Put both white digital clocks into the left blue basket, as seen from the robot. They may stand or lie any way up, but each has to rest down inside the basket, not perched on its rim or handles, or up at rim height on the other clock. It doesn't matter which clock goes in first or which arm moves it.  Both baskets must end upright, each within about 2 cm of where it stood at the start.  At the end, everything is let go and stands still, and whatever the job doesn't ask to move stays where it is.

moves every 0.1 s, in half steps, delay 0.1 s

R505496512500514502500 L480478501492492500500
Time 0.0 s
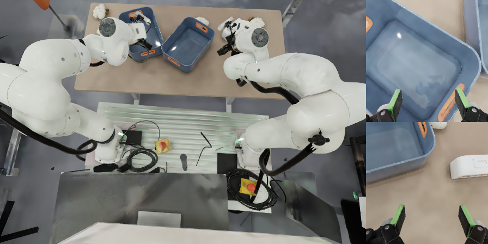C575 R558738421485585551581482555083e597629295 L448739429522586546582509444082e393630307

R511490525500528504500 L460456502486484503500
R509490526502524500500 L460450502486488505500
R509492528500526502500 L456474500486488503500
R514492531500534504500 L444500501484484501500
R516490541502538504500 L426500506482482503500
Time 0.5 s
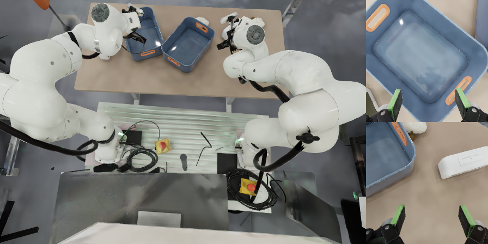C575 R561736428495584554594485532083e592630297 L436733430515591537589503455082e391630302

R514492541502538504500 L432498503482484505500
R516494539500538502500 L436500503482484505500
R516494539500538502500 L432504505484482503500
R514494539502538504500 L430504506484482503500
R514496539502538504500 L432504505482482503500
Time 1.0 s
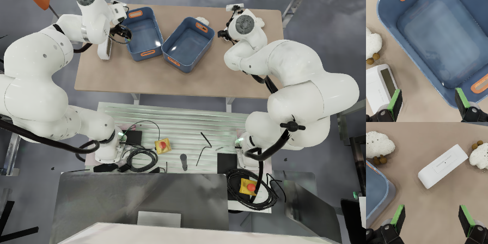C575 R565734438511584554599489496083e587631304 L417733431508597524595500470082e392630305

R516496541500538504500 L434502505482482503500
R514496541500538504500 L432502507482484505500
R514500539502538504500 L434502503484484505500
R514500539502538504500 L438502505484484503500
R514500541500538504500 L446502505486486503500
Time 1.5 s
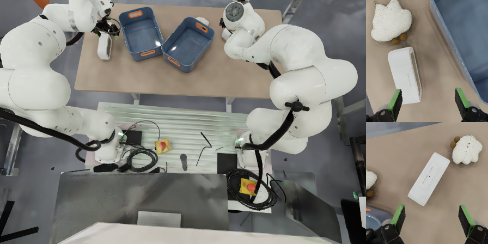C575 R570734448526584548592494461083e591632316 L399734431502599510599499486082e392630311

R516500539500536504500 L454502504488488503500
R507500524502520500500 L476500503492494502500
R505500520502518500500 L484498501494496500500
R509498520502526502500 L484500501496496500500
R509500528500524502500 L478500501496496500500
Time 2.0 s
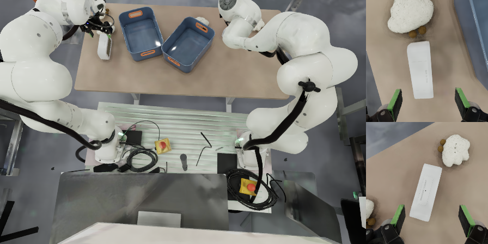C575 R573733455535584541579497439083e597635327 L391734432501600503600499493082e392630316

R505502518500512502500 L488500503
R505500510500510500500 L496500502498498500500
R505498510500512500500 L496500500
R505502516500514502500 L494500500498498500500
R507504518500514502500 L494500500
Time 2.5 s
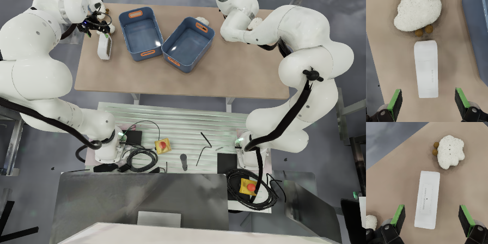C575 R574734459538585536571498430083e600637334 L389735432501600501600499495082e392630317

R507502514500514500500 L496500502
R503498512500512500500 L496500500498500500500
R500498506
hold
hold
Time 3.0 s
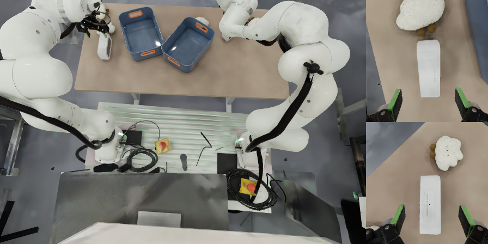C575 R575734461540585533565499424083e601640339 L388735432501600500600499496082e392630319

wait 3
R498524500 L502524498
R496548500 L506548496500498500500
R494566502 L506566500
R498560504 L504560502
R500556504 L500554502
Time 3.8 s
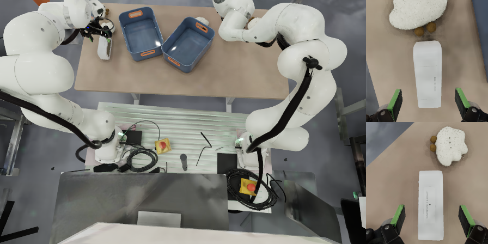C575 R575746461541585533565498424083e601642343 L389746432500600500600500496082e393631322

R498556502 L500556500
R498534504502498502460 L500534502500500500460
R498508504502498502460 L500510502500500500460
R500494502502500500460 L500492502502500500460
R500498498500500500460 L502496498500500500460
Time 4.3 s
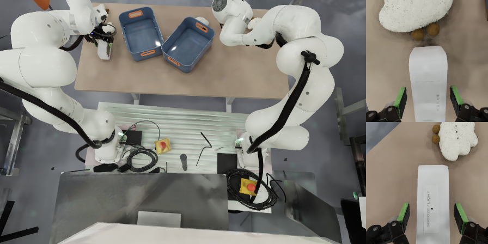C575 R575753462540585534566499425061e602645346 L389753432500600500600500496060e393631327

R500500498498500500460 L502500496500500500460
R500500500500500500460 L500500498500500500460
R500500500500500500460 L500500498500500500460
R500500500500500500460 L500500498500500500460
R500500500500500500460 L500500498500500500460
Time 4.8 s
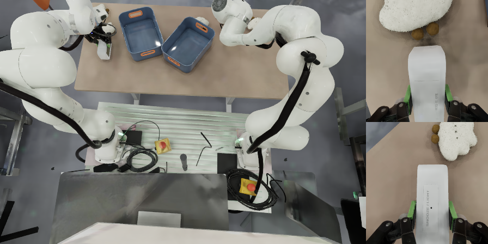C575 R575753461540585534566499425047e602644345 L389753432500600500600500496047e393631325

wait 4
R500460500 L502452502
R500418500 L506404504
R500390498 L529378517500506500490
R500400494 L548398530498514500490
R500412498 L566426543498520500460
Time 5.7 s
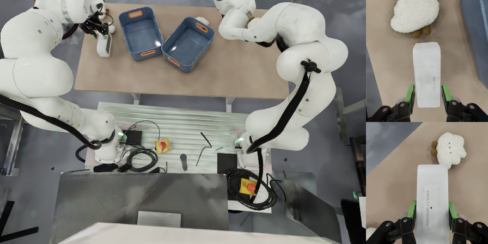C575 R574734461540585534566499425047e599640338 L394732434500600501600500491034e393630320

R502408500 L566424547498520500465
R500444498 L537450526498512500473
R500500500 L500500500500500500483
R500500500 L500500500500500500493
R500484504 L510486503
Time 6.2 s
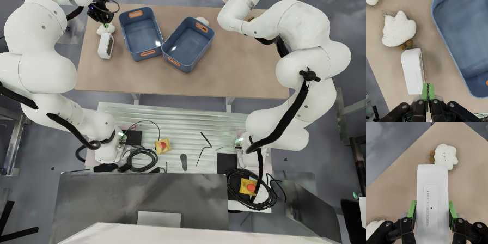C575 R575724462540585533566499425047e597637333 L402724440500600500598500482000e394631323

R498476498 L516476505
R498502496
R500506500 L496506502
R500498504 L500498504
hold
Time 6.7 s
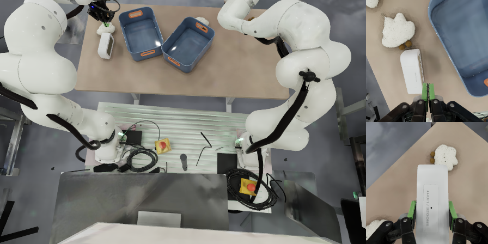C575 R575721461540585534566499425047e597637333 L404721440500600500598500481000e394631322

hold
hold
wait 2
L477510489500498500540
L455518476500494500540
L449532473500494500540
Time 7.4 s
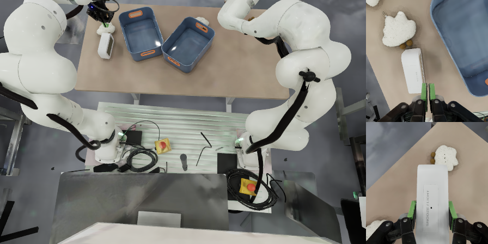C575 R575721461540585534566499425047e597637333 L399723438500600499599500484012e394631322

L465532480502496500540
L479532489500496500540
L488516495500498500540
L488512497502498500540
L492516496502498500533
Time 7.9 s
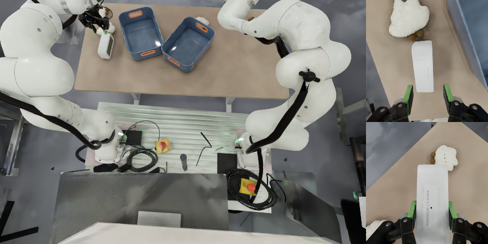C575 R575721461540585534566499425047e597637333 L393729435500600499599500486059e393630320

L488520493500498500523
L490514495500498500514
L492510496
L494514496
L492514496502498502500
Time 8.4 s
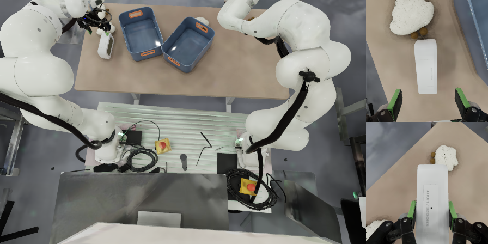C575 R575721461540585534566499425047e597637333 L391733433501600499599499488082e392630320

L492512498
L494508498
hold
hold
hold
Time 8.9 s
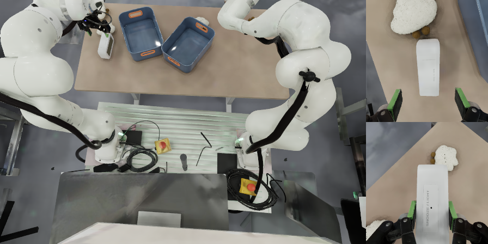C575 R575721461540585534566499425047e597637333 L390735433500600499599500489082e393631321

L500524500
L502550498500502500500
L502566500
L500562502
L500554502
L502556500
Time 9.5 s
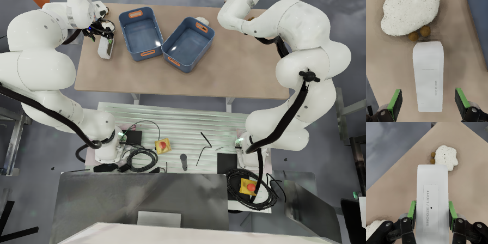C575 R575721461540585534566499425047e597637333 L390749433500600499599500488082e393631325

L502534502500500498460
L502510502500500498460
L500494502502500500460
L502496498500500500460
L502500498500500500460
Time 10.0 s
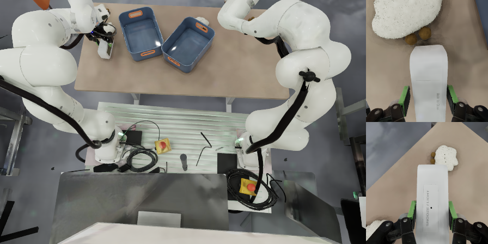C575 R575721461540585534566499425047e597637333 L390753433500600499599500488050e393632328

L500500500500500500460
L500500500500500500460
L500500500500500500460
L500500500500500500460
hold
